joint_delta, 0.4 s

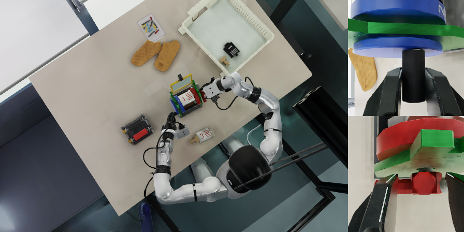R joints -70 -51 41 11 19 34 68, 353 -66 119, 20 62 -76, 98 -9 19, 33. L joints -66 77 -79 -9 -8 -6 -2, 349 99 89, 64 -62 -44, -52 6 -85, 16. Camera 188 191 1474, 11 -7 -99, -55 -84 0

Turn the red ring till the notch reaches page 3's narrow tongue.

R498460484473510495516501 L500499499500500501500495
